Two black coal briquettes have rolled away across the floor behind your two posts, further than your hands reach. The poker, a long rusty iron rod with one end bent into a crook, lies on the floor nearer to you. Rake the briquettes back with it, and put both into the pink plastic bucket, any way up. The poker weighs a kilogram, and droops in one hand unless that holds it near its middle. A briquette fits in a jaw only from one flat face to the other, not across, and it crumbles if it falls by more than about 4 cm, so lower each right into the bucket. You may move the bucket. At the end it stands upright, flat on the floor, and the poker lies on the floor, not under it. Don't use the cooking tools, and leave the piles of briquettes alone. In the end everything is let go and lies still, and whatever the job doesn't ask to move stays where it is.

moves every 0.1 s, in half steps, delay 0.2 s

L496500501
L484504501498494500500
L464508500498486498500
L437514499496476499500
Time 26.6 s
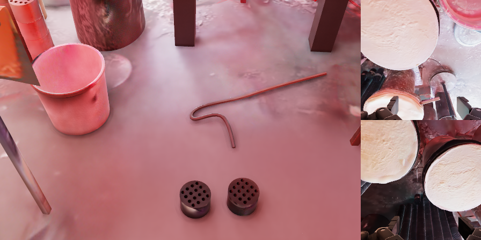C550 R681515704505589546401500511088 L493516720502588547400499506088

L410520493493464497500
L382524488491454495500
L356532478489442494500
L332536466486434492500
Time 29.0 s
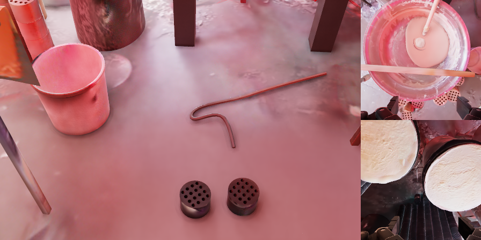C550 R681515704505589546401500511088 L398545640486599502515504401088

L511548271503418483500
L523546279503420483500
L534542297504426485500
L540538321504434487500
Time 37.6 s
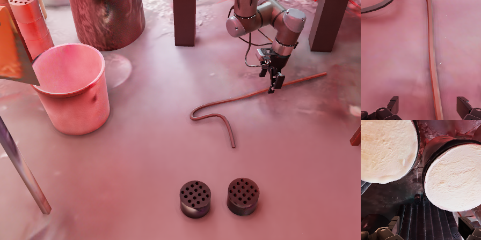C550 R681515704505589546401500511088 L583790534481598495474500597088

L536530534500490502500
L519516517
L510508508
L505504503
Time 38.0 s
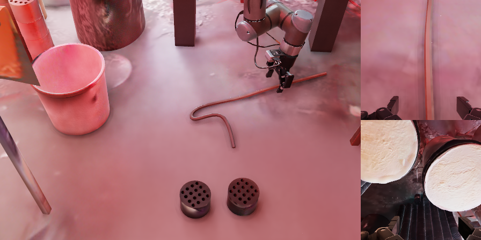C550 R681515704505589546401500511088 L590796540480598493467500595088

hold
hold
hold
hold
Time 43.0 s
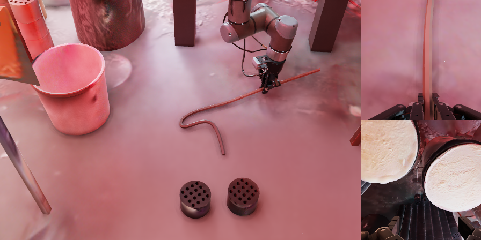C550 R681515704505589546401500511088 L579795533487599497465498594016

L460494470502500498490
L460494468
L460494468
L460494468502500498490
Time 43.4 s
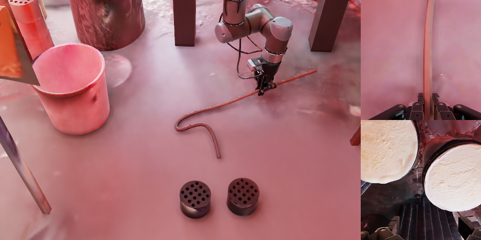C550 R681515704505589546401500511088 L574794530488599498464498593016

L460494468
L460494468
L460494468502498500490
L458494469
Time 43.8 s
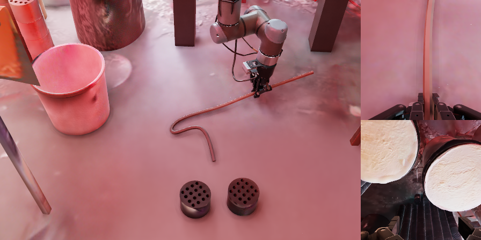C550 R681515704505589546401500511088 L569793525489599498464498593016

L460496470
L460496470502500500490
L460496470
L458494471502500498490
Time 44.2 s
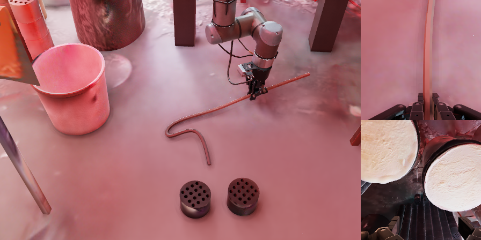C550 R681515704505589546401500511088 L565793522489599499464497593016

L458494469
L460494470
L460494468502500498490
L460494468
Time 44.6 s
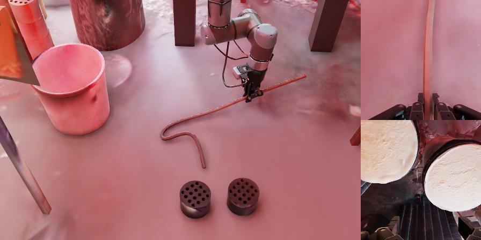C550 R681515704505589546401500511088 L560792519490600499464497593016

L460494468
L460494468504500499490
L462494470
L462494468
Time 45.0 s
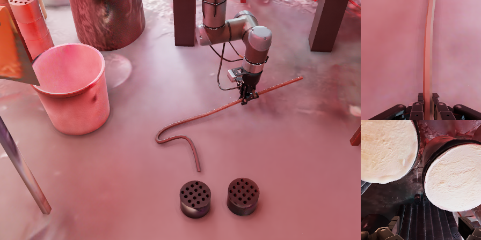C550 R681515704505589546401500511088 L556791515491600500464497593016

L462494468
L460494466502500498490
L460494466
L462494466
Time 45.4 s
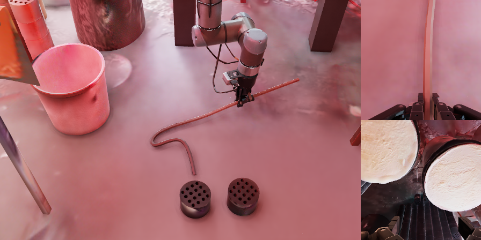C550 R681515704505589546401500511088 L552790512491600501464496593016

L462492466
L462492466502500498490
L462492466
L462492466
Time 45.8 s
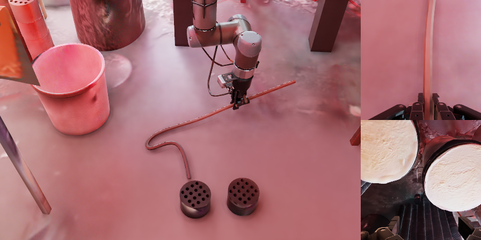C550 R681515704505589546401500511088 L547790508492600502464496593016

L462494468
L462494468502500498490
L462494466
L462492466
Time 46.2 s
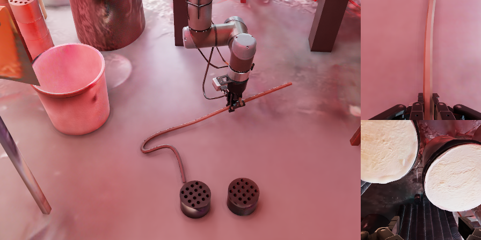C550 R681515704505589546401500511088 L543789504493600502464495593015

L461492464504500497490
L462492466
L462492466
L462492466
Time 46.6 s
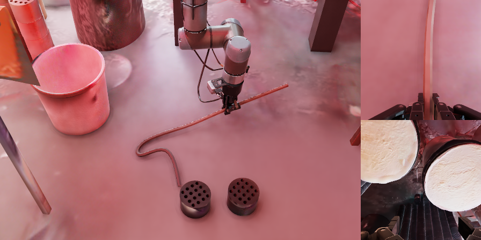C550 R681515704505589546401500511088 L538788500494600503464495593016

L462492466502498500490
L462492466
L462494466502496500490
L462494466502494498490
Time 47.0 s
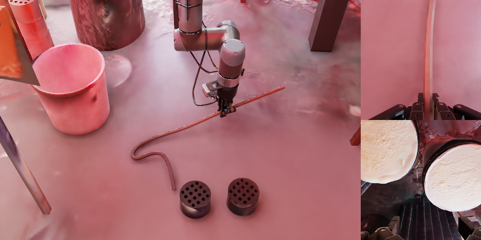C550 R681515704505589546401500511088 L534787496495600504463494593016

L462494466502494498490
L461494464502492498490
L461492464502492498490
L462492466502492500490
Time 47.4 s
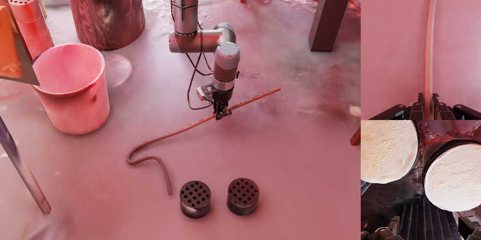C550 R681515704505589546401500511088 L530786493495600505461494592016

L462494466502488500490
L460494466502486500490
L460494466502484500490
L458494467502484500490
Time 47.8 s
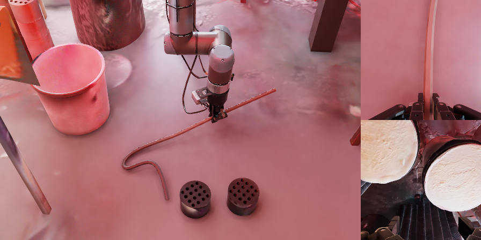C550 R681515704505589546401500511088 L526785489496600505458493590016

L460494468502484500490
L458496469500482500490
L458496469500480500490
L458496469500478500490
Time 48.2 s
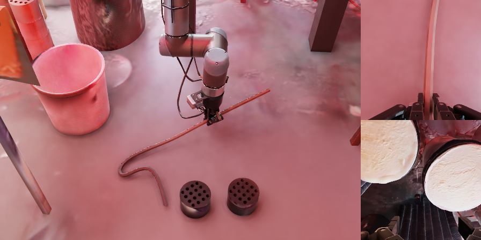C550 R681515704505589546401500511088 L521785485496600506452493587016

L456498469500476500490
L461498474502478500490
L461500476502476500490
L460502479502476500490
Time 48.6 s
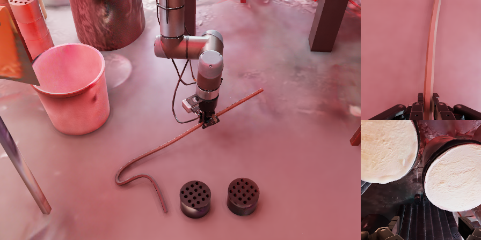C550 R681515704505589546401500511088 L516784481495600505445493583016

L460502479502474500490
L457502477500472500490
L467504483500478500490
L467504483500478500490
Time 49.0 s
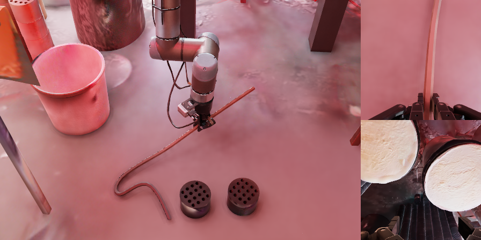C550 R681515704505589546401500511088 L512783478495600505436493577016

L465504484502476500490
L462504482502474500490
L460504483502474500490
L460504481502472500490
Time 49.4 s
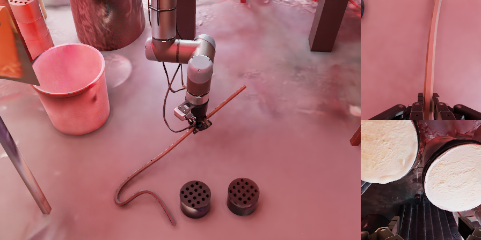C550 R681515704505589546401500511088 L508783475494600505429493570016

L458504481500472500490
L458504479500470500490
L460504481500472500490
L460504481500470500490
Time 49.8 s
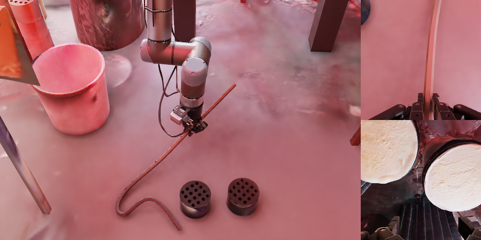C550 R681515704505589546401500511088 L503783472494600504422493562016

L460504481500470500490
L458504481502470500490
L462504482502472500490
L460504483502472500490
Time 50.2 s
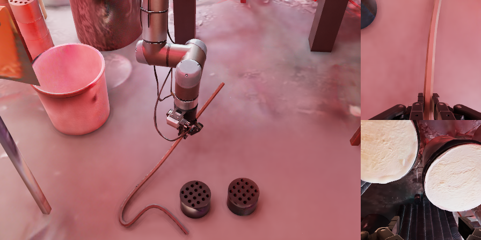C550 R681515704505589546401500511088 L498783469494600503414493550016

L460504483500470500490
L458504481500470500490
L462504482500472500490
L462504482500472502490
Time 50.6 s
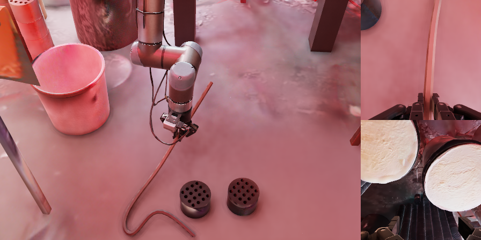C550 R681515704505589546401500511088 L494783467493600503409493541016

L460504483502470502490
L460504481502468502490
L463504484502472500490
L463506484500470500490
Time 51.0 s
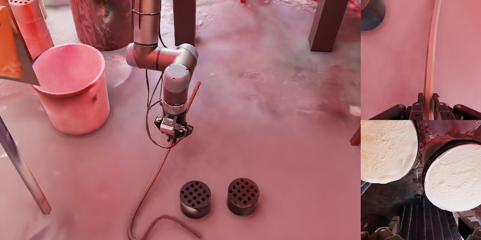C550 R681515704505589546401500511088 L489783464493600502405493530016

L461506484500470500490
L458508483500470500490
L463508486500472500490
L464514490498472498490
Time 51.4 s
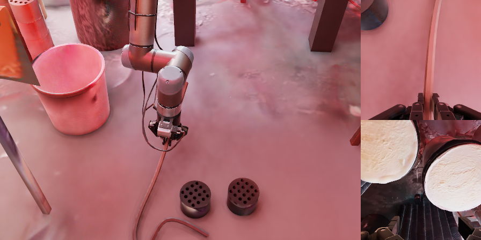C550 R681515704505589546401500511088 L484783461492600501402492516016

L464522494495472497490
L465528498493472495490
L469530499493474495490
L477534508491480495490
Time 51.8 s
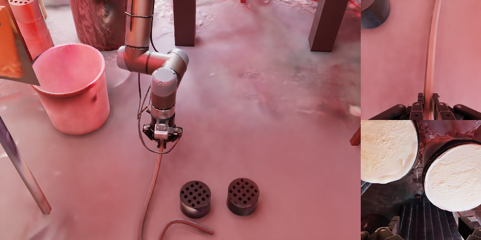C550 R681515704505589546401500511088 L480785459493600499400493505016

L486538515489488496490
L494542521489492494490
L496544525487496494490
L499544527489496494490
